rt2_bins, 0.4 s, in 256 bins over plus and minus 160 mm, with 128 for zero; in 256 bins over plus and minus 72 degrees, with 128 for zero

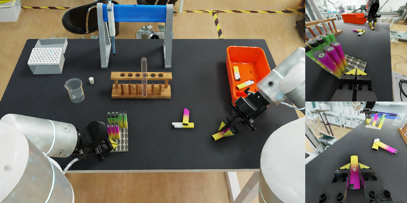R 605 -256 18, -34 67 -66, 90 44 -2, 21. L 550 138 20, 31 -64 -71, -90 -43 -1, 0. Camera 66 24 859, 63 -2 -78, -2 -100 1

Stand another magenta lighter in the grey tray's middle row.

0 128 128 158 128 128 128 218 128 128 128 128 128 128 255
